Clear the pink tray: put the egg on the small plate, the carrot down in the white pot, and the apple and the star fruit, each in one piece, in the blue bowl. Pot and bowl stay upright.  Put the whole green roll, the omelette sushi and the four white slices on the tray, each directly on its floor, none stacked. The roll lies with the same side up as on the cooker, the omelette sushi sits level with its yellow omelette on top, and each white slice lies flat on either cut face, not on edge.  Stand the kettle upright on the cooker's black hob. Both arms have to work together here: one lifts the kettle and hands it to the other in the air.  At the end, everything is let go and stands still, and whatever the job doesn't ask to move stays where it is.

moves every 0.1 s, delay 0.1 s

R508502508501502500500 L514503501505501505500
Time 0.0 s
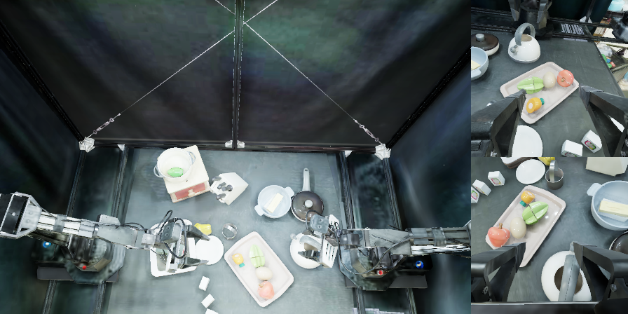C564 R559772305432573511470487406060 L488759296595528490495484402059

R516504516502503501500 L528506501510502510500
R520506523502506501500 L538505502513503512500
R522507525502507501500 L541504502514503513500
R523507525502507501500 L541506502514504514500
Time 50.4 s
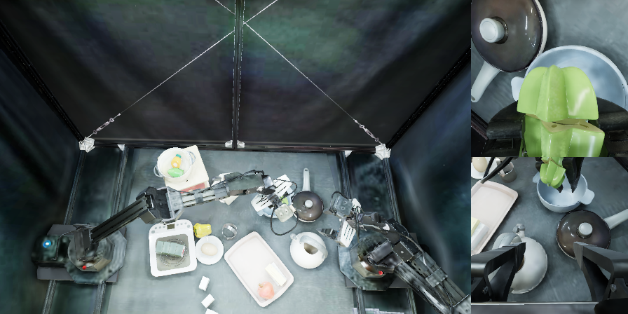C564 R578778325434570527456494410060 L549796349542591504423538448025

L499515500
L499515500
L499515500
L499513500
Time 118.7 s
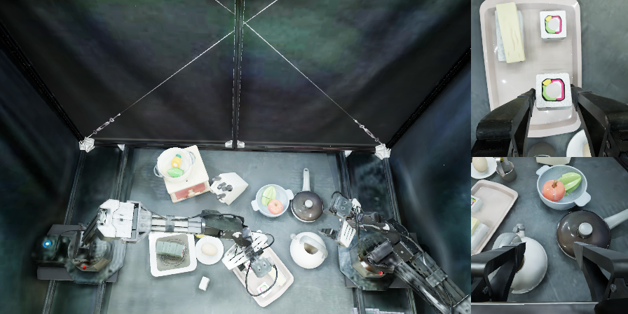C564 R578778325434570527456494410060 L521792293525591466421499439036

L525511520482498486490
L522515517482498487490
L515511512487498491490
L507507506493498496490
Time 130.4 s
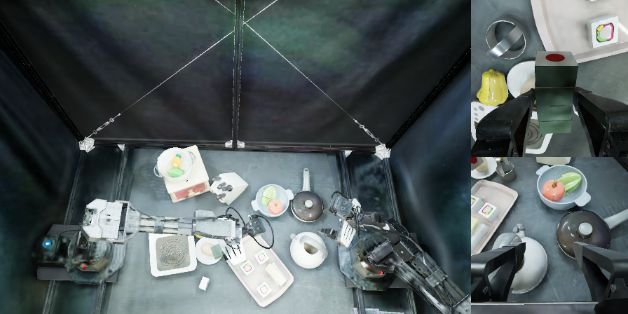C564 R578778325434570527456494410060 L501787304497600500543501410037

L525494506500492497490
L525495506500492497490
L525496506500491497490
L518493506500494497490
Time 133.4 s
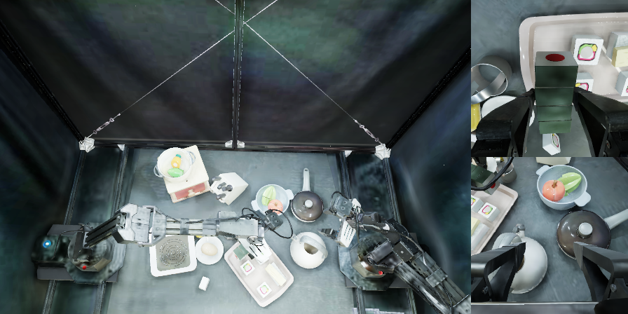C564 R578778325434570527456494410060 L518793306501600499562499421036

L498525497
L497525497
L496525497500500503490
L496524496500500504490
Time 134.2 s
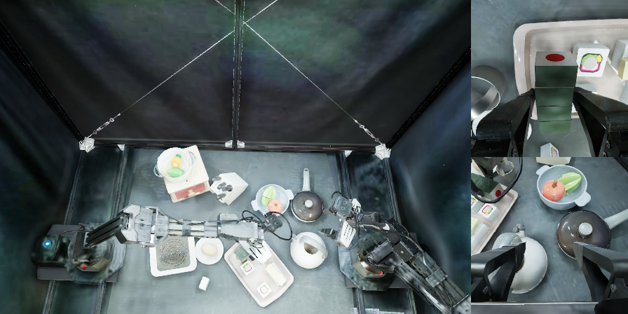C564 R578778325434570527456494410060 L519800305503600499562498422036

L495517496500501503490
L495515496500501503490
L495514497500501503490
L496513496500501503490
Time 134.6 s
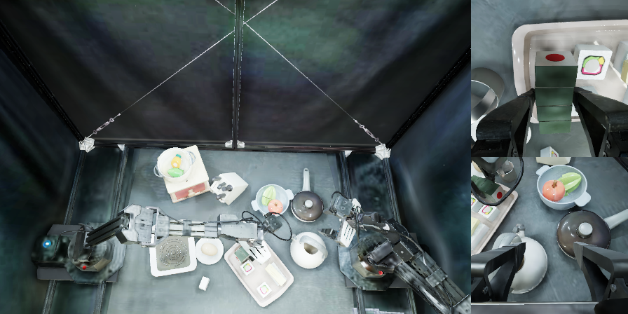C564 R578778325434570527456494410060 L519802305503600499562498422036

L495513496500501503490
L496510497
L498506498
L499504498
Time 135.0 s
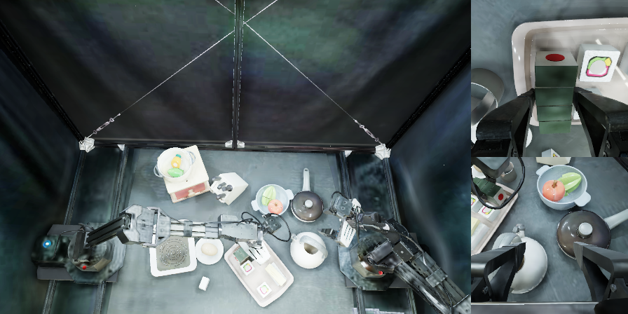C564 R578778325434570527456494410060 L518804305501600499562499422036

L500501498
hold
hold
hold
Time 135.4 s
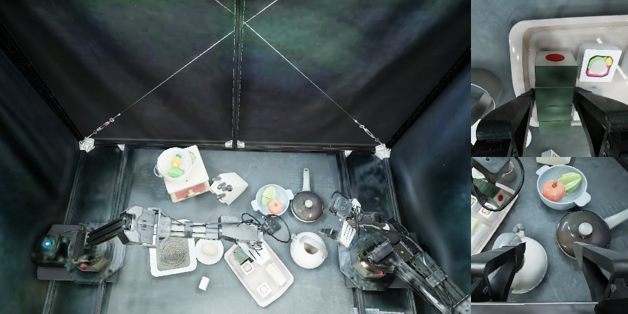C564 R578778325434570527456494410060 L518805305500600499562499421036

hold
L500500500500500500514
L501499500500500500513
L501499500500500500510
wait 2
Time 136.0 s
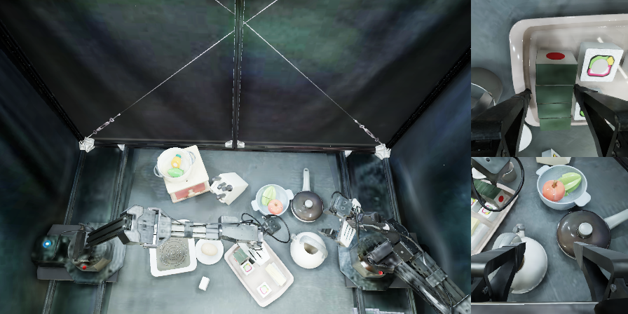C564 R578778325434570527456494410060 L517805305500600499562499421048

hold
L500484500
L500469500
L496463497500505503500
L493460493499510505500
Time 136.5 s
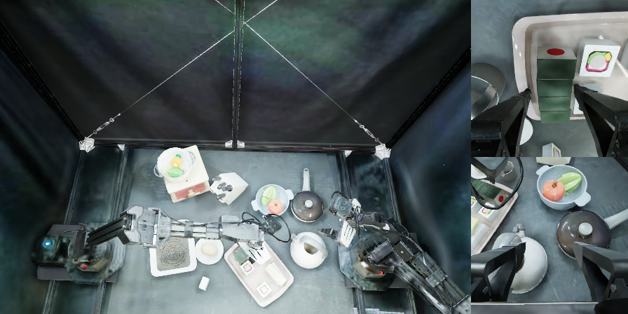C564 R578778325434570527456494410060 L517801305497600499561501421048

L486469487498515508500
L481479483498517509500
L478487481498518510500
L477491480498518511500
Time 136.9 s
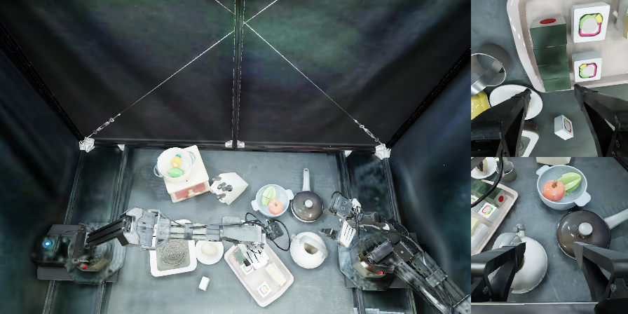C564 R578778325434570527456494410060 L511794301485599499546506411048

L477493481498518511500
L477496482498518511500
L476500482498517511500
L475503483498517512500
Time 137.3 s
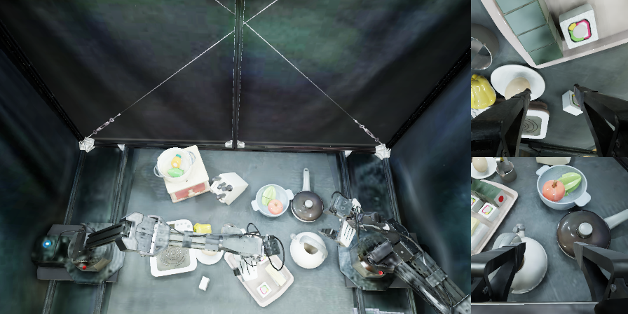C564 R578778325434570527456494410060 L504792294473596501524508403048

L473505483498518514500
L472506483499518514500
L471507483499518514500
L472507483499518514500
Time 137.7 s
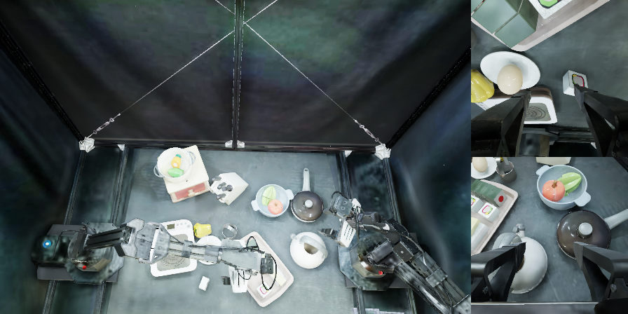C564 R578778325434570527456494410060 L496792288461592506501507400048

L474507485499516513500
L476507487499514512500
L480506491499511510500
L486504495500507507500
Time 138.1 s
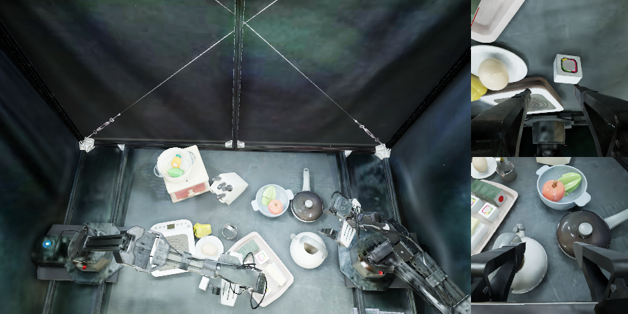C564 R578778325434570527456494410060 L488794283451586513481504402048

L488503496500505506500
L488503497500505506500
L488504496500506507500
L488504496500506506500
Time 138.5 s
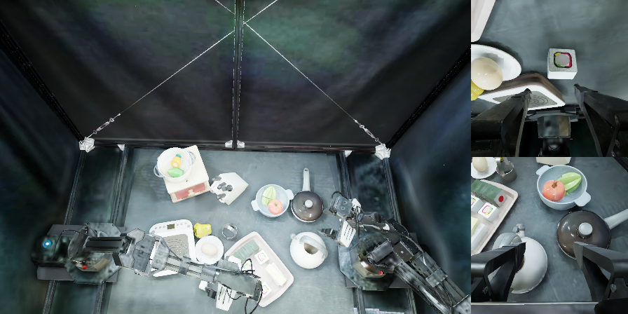C564 R578778325434570527456494410060 L486794281448584517474503404048

L488503495500506506500
L488503495500506506500
L490503497500504505500
L493502499500502504500
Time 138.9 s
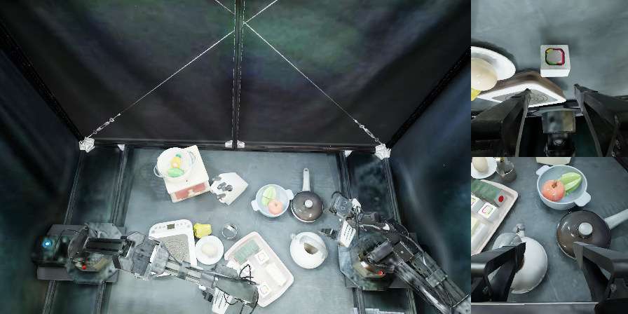C564 R578778325434570527456494410060 L483794279445581520467501406048

L494503501500501503500
L495503502
L496502501
L496501501
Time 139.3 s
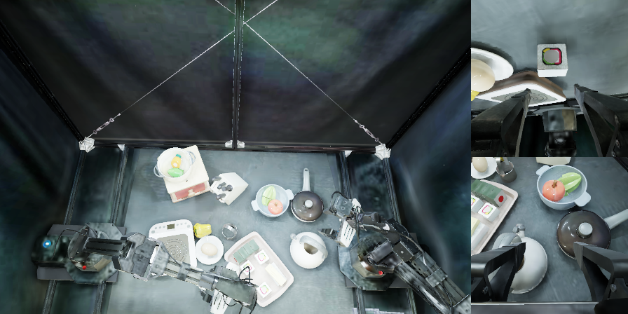C564 R578778325434570527456494410060 L482795279444581521466500406048

L497501500
L497501500
hold
hold
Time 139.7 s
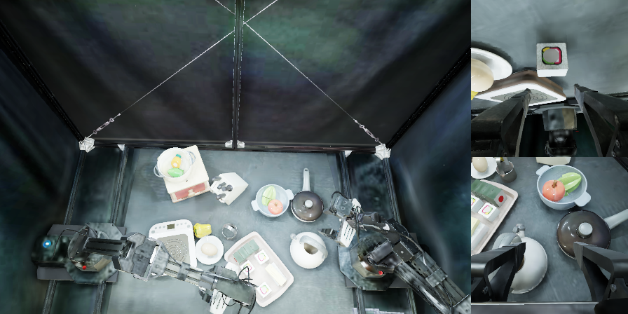C564 R578778325434570527456494410060 L481795279443580521466500406048

hold
hold
L500509500500500500507
L500516500500501500507
L500519501
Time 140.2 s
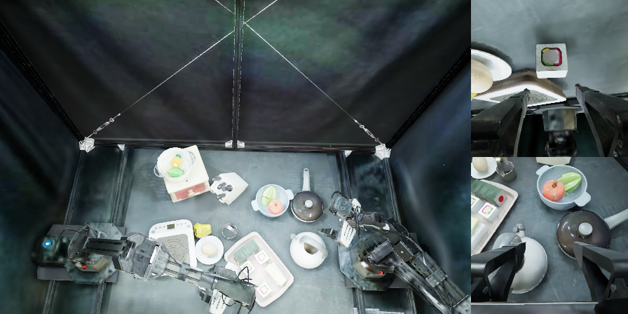C564 R578778325434570527456494410060 L481796279443580521466500406052

L500517501
L499514501
L499512501
L500510501
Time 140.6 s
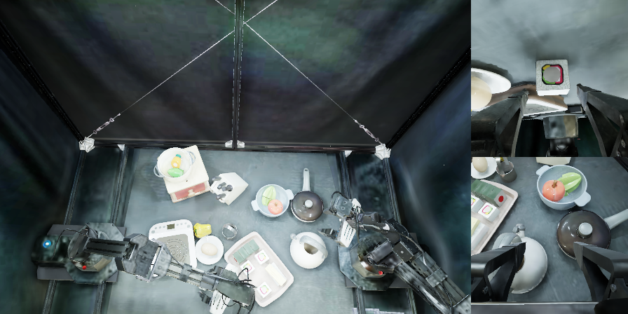C564 R578778325434570527456494410060 L481802279444580521465500406054

L500510500
L499510500
L500509501
L500506501
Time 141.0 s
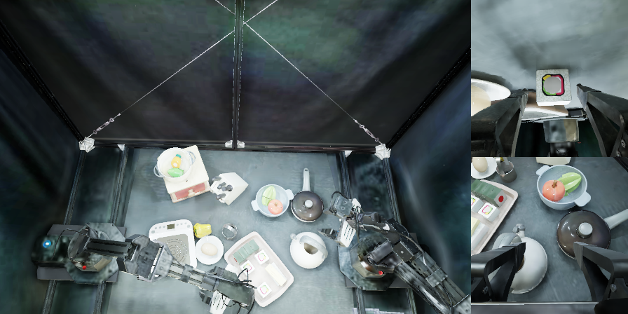C564 R578778325434570527456494410060 L481805279444580521465500406054

L500504501
L500502501
hold
hold
L500501501501501500460
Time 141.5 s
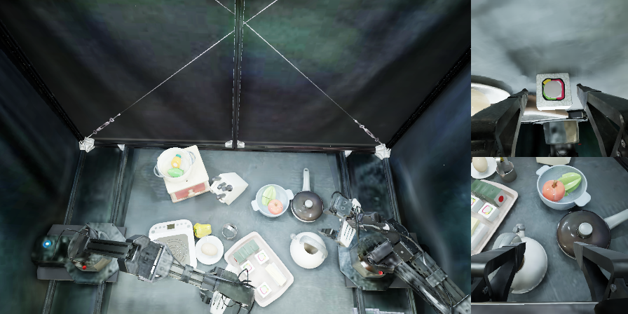C564 R578778325434570527456494410060 L481806279444580521465500406054

L500501501501501500460
L499501500500501500460
L499500499500500500465
L499500499500500500465
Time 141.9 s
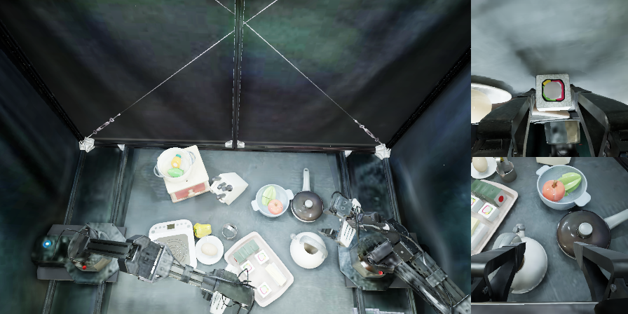C564 R578778325434570527456494410060 L481806279444580522464500407036

L499500499500500500465
L500486499499501499490
L500473499498501498490
L508468499494503491490
L515469500489505484490
L522474500486506480490
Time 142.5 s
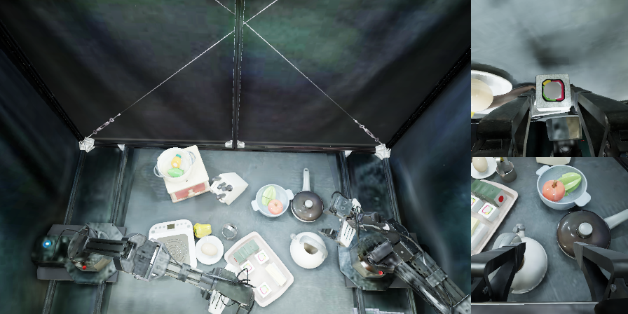C564 R578778325434570527456494410060 L482801279447583520461498408036

L526479502486506480490
L529483505486505480490
L529484507486504480490
L530485507486504480490
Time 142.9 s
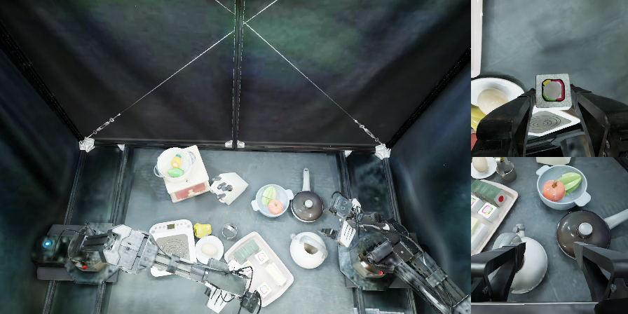C564 R578778325434570527456494410060 L490796279470595508450492414036

L530485506485504479490
L531487505485505479490
L531487505486505479490
L531487506486505480490
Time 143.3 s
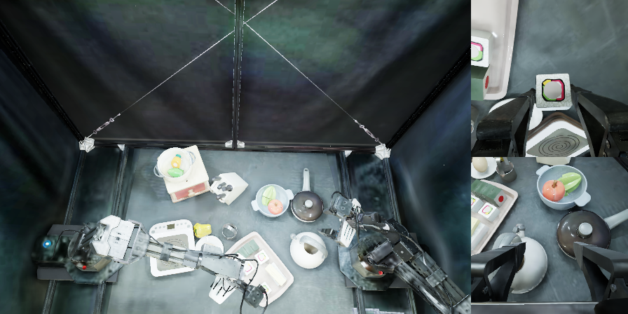C564 R578778325434570527456494410060 L499794279489599494442489419036

L531488506486504480490
L532489506485504479490
L532489506485504479490
L532490506485504479490
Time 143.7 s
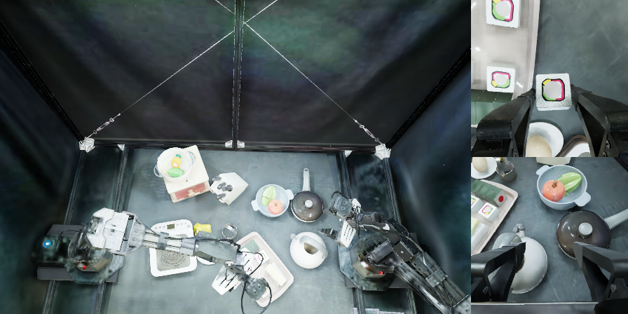C564 R578778325434570527456494410060 L509794280512596475431490428036

L532490506485503480490
L532492506485503480490
L531494506485503480490
L527503506485503481490
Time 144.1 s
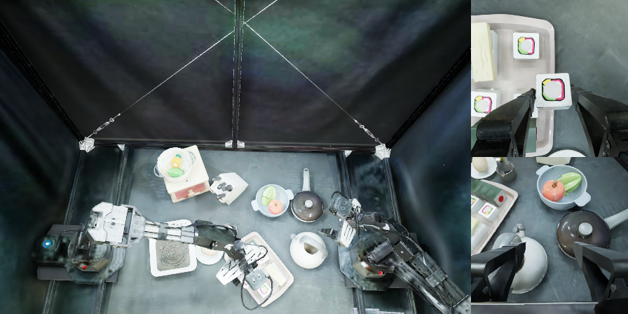C564 R578778325434570527456494410060 L517793280528587460424494435036

L524511506485502482490
L516508506490499489490
L510503507494497496490
L505499505497497499490
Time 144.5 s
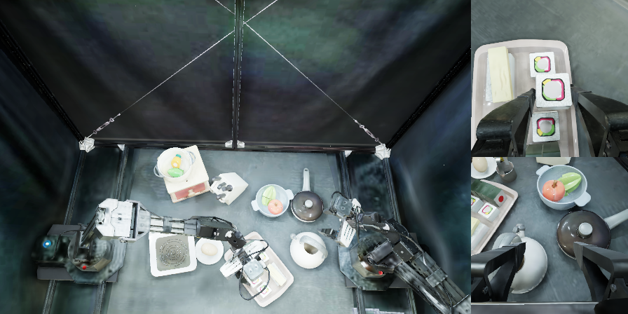C564 R578778325434570527456494410060 L524796280540575447420499440036

L504498504
L504498505
L504498505
L504506504
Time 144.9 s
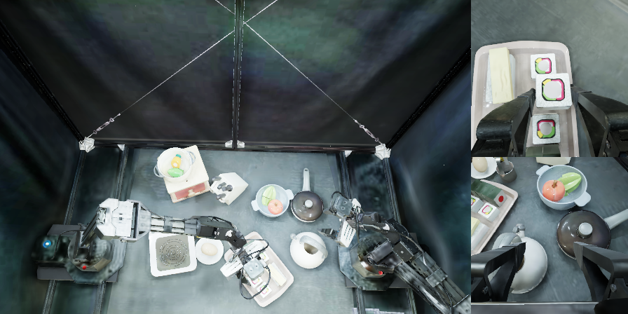C564 R578778325434570527456494410060 L524796280540574446421499439036

L504512503
L503515502
L502513501
L501512501
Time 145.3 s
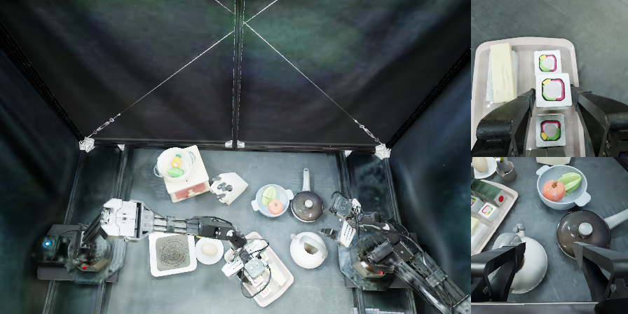C564 R578778325434570527456494410060 L525799281541574446421499439036

L500511501
L500509501
L500509501
L500509501
